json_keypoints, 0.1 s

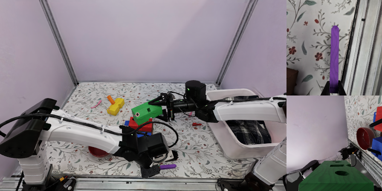R 238 -20 229, 0 99 -16, -18 -15 -97, 60. L 69 -33 58, 10 -39 -92, -98 -19 -3, 13. Camera -172 9 649, 77 2 -64, 2 -100 -1
{"right": {"points": [238.6, -138.5, 247.9, 245.1, -13.8, 268.0, 231.1, -26.2, 190.3]}, "left": {"points": [57.6, 13.5, 168.1, 53.0, -36.2, 57.7, 85.5, -30.1, 58.6]}}

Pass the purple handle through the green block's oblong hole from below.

{"right": {"points": [231.0, -139.8, 235.4, 231.6, -18.2, 238.0, 231.3, -23.7, 199.1]}, "left": {"points": [63.2, 20.1, 234.9, 68.6, -33.7, 127.2, 88.4, -32.1, 129.3]}}
